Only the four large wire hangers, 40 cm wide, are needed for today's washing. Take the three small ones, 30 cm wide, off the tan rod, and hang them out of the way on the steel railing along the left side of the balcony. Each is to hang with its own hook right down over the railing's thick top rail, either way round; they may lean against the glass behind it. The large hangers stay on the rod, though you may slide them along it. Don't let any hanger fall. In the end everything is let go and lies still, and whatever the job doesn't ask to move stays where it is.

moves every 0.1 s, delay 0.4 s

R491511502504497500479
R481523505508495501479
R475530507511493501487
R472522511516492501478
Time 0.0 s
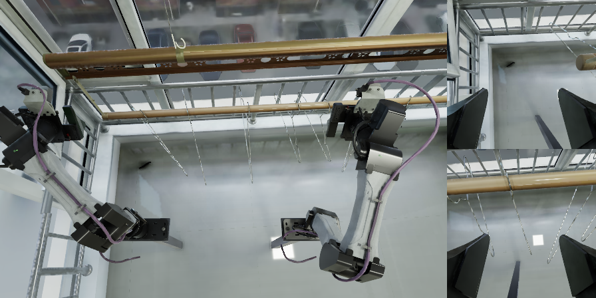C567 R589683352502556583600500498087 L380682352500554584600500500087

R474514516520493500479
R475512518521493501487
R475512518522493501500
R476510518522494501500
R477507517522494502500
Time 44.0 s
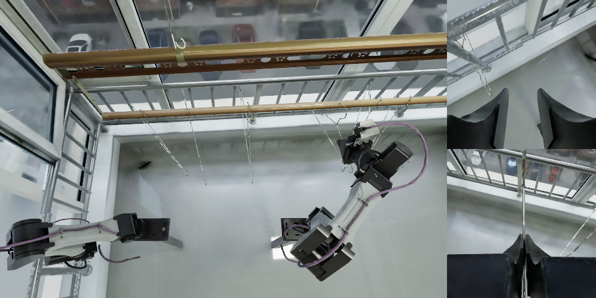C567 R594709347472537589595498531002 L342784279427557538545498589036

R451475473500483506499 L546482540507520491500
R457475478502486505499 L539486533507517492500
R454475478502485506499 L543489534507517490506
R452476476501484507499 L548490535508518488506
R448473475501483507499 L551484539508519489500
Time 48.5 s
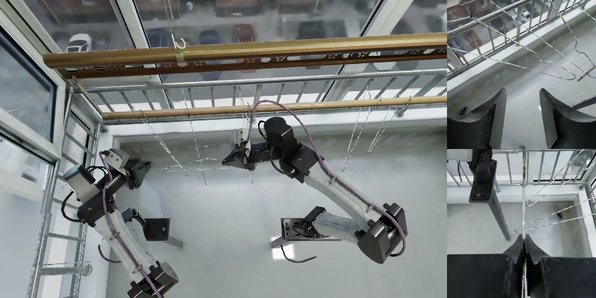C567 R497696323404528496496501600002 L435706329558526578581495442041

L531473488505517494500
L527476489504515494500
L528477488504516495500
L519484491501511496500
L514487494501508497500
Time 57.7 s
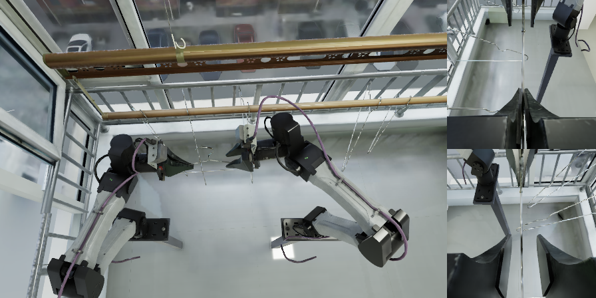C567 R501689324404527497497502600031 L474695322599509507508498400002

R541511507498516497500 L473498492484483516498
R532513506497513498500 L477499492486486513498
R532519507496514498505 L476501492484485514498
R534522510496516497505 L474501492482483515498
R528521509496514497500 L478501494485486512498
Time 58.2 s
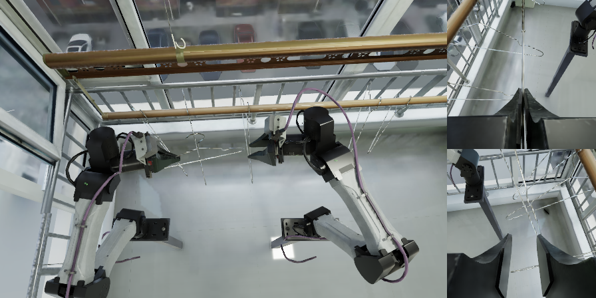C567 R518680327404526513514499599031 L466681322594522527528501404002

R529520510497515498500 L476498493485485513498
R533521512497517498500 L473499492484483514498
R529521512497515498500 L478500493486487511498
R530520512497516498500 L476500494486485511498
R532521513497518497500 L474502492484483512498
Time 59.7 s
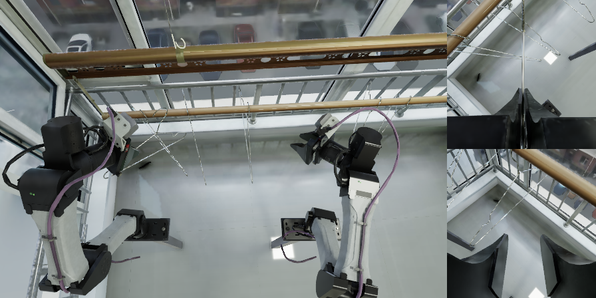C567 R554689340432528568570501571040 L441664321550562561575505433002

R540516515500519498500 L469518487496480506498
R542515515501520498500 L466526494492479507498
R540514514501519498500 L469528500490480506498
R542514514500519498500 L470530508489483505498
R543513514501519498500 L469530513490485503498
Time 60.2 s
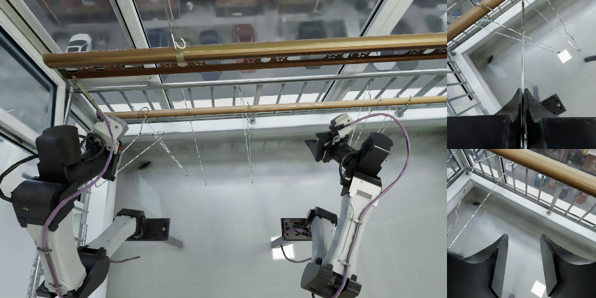C567 R568694344448529581584501554040 L433664317531564570586512451002

R545514514501520499500 L469531518490485502498
R548517514500521499500 L472532516492487499498
R550517514500521499500 L474532515495488497498
R549516513500520499500 L473531511498487496498
R550516512501521499500 L475531507501488496498
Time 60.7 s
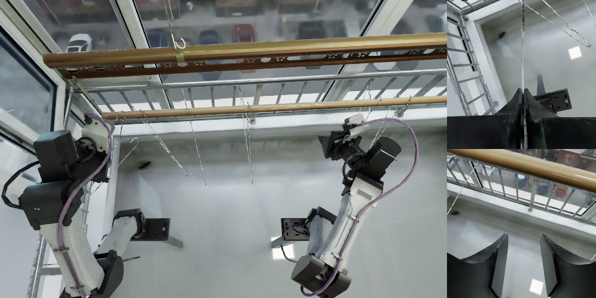C567 R581697348467528590594499535040 L419673317506572569596514477002

R551515512502522499500 L477531503504488496498
R550514511502521498500 L479529502505489497498
R552513510502522498500 L480529500506488498498
R554513509503523498500 L479530500507488499498
R552511508503522498500 L478531500506488499498
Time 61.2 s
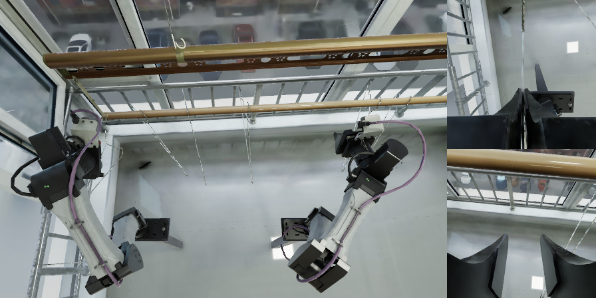C567 R596702352487528595599500514040 L407687320494580560600509499002

R554513507503522498500 L477531499506487499498
R555512507503523498500 L476531499507487500498
R554513506503522498500 L477531498507487500498
R553514507504523498500 L476532498506487500498
R554514507504523497500 L475532498507487501498
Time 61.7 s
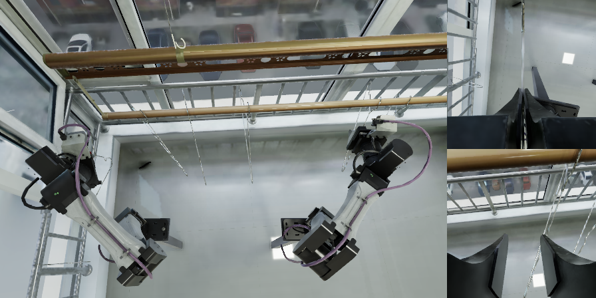C567 R612707356508528596600501492040 L398699316482578560597507522002

R551513507504523497500 L475530497507487502498
R549514510504524497500 L474531496506486502498
R547514513505524496500 L473531496507485502498
R545513515505524496500 L473531495507485502498
R532505511505518495500 L472532493507483502498
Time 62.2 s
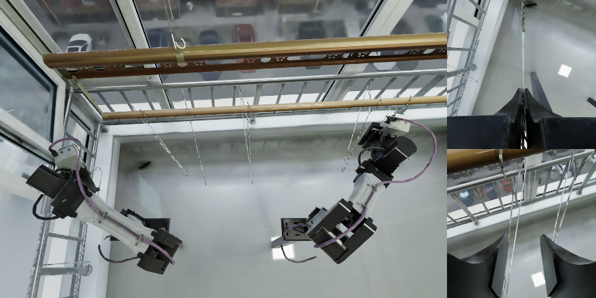C567 R628713360528527592596502471040 L389713311469577556590505543002

R523494505506513495500 L472531493507483503498
R516485502506509494500 L471531493507483503498
R512487501505506495500 L470532490506482504498
R510492501503505496500 L468532488506481505498
R508493501503504496500 L468533487505480504498
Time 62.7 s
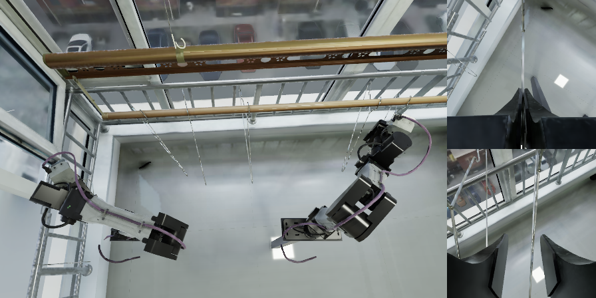C567 R640722364547528584587503451040 L379726307457575551579504561002

R507495501502504497500 L468534485504479504498
R504498501 L467533484504479505498
R502501501 L466533482504479505498
R500502501 L466532481504478506498
R499502500 L465530480504478508498
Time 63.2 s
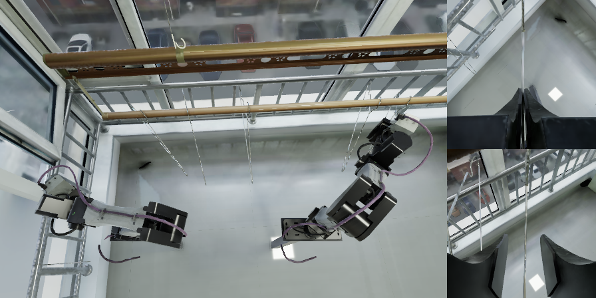C567 R643719364552523582584501446040 L370740302446572543565503576002

L466528480504478509498
L466527479504478510498
L464524478503478512498
L465523478503478513498
L466521477503478514498
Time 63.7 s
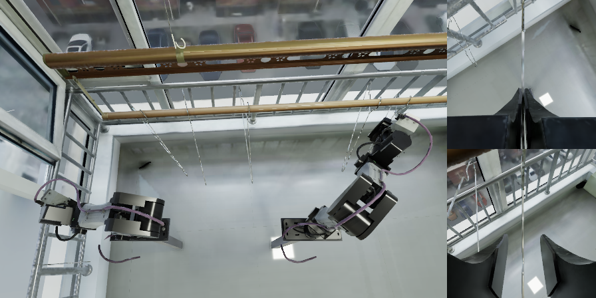C567 R644719365554521581583501445040 L362756295439573531546501589002

L467518477503478515498
L469514477502479516498
L474504483502483515498
L478499484502485515498
L480497486502486514498
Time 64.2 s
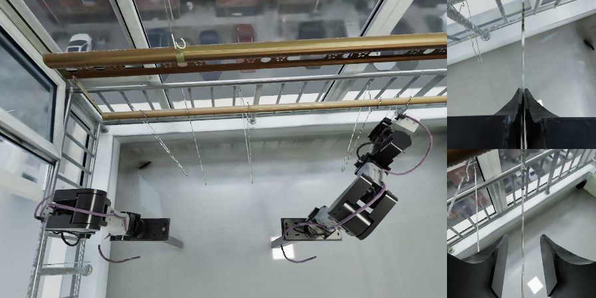C567 R644719365554521581583501445040 L353772288433572517525501597002

L485502486502487511498
L488503487502488509498
L487499488502489509498
L489498489502490509498
L492499490502491507498
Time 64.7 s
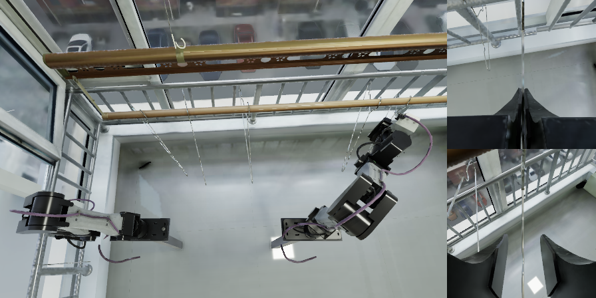C567 R644719365554521581583501445040 L347780282425566506509502600002

L495501491502491506498
L495501491501492505498
L496500492501492505498
L498499493501494504498
L500497495502495503498
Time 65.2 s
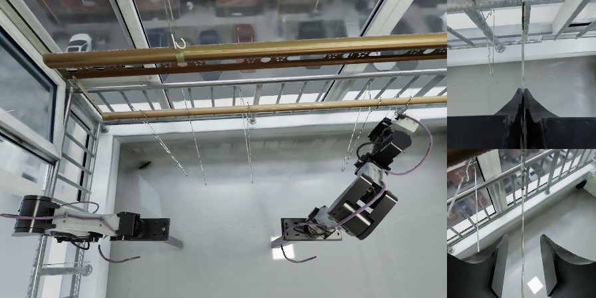C567 R644719365554521581583501445040 L344783280421562500501502600002

L501497496502495502498
L502498496502495502498
L502498496502496502498
L503499496501497501498
L505500497
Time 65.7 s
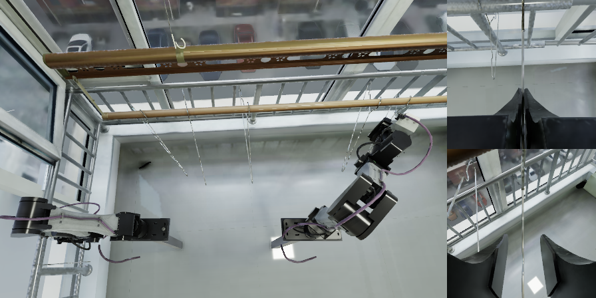C567 R644719365554521581583501445040 L342783279420559497498502600002

L505501499
L504501500
L503501500
L502501501
hold
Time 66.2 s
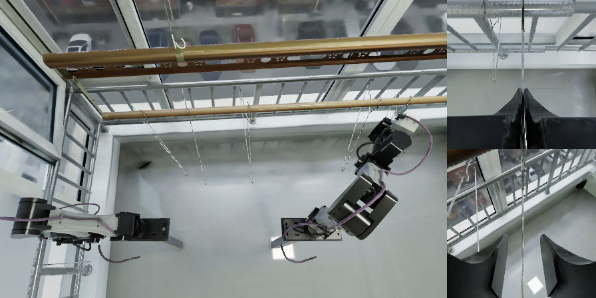C567 R644719365554521581583501445040 L341782277418557495495501600002

hold
hold
hold
L497516501501500496498
L494530501501500493498
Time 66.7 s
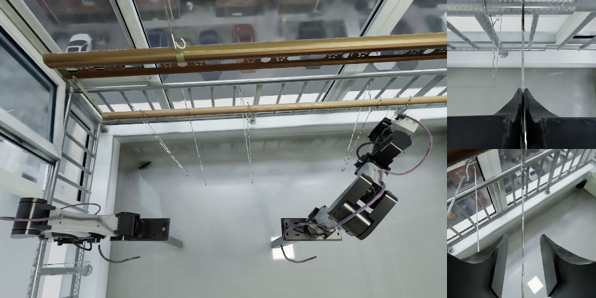C567 R644719365554522581583501445040 L342783277418558495494501600002

L494533501501500492498
L491536501501500493498
L490539501501500494498
L491540500501500495498
L487539500501500497498
L482536500
L478531500
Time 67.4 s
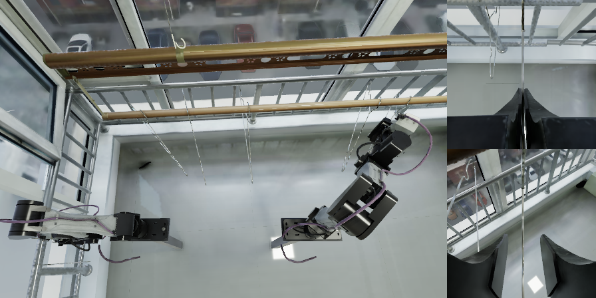C567 R644719365554522581583501445040 L340792277422562495494500600002

L479532500
L483536500
L487536499
L498538500501500496498
L507539500501500492498
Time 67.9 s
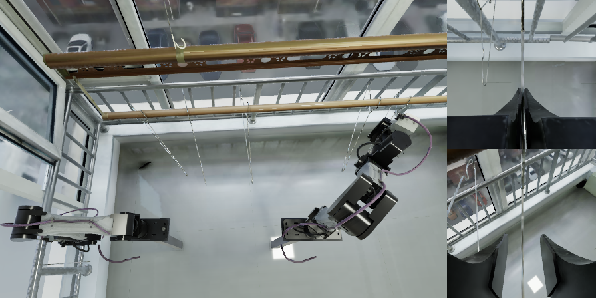C567 R644719365554522581583501445040 L334808277424564495494500600002

L511535501501500491498
L516540501501500488498
L520544502502500486498
L518538501502500488498
L513541501502500489498
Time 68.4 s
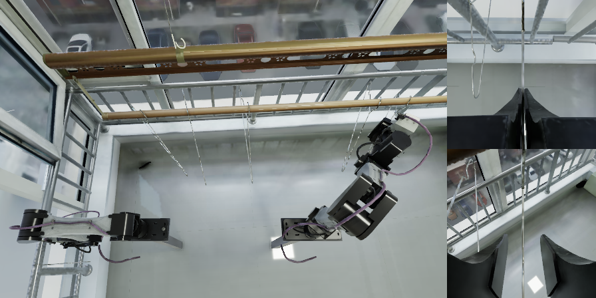C567 R644719365554522581583501445040 L330821277424565495494500600002

L505544501501501491498
L493545500501501492498
L489542500501501492498
L486534499501501491498
L483529499501501491498
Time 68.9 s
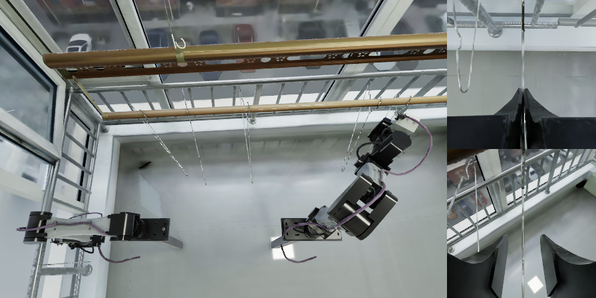C567 R644719365554522581583501445040 L333834277430571495493500600002

L484523499501501491498
L486520499501501490498
L489515499501501490498
L490511499501501490498
L491506499501501491498
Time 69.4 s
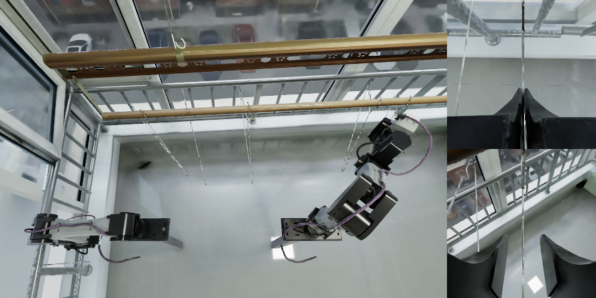C567 R644719365554522581583501445040 L321844276430572495493500600002

L488500499501501492498
L485492499501501494498
L482485499501501496498
L478476499501501497498
L473468499
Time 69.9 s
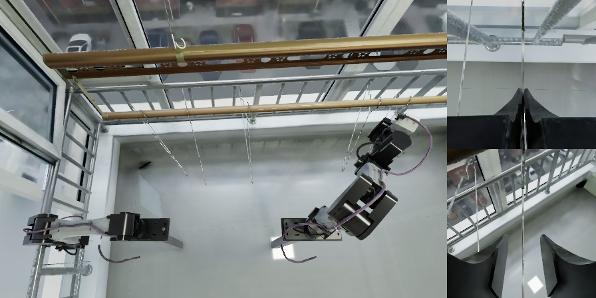C567 R644719365554522581583501445040 L313847276433574495493501600002

L473463499
L479463499
L490468500501501500498
L498472500
L502475500501501499498
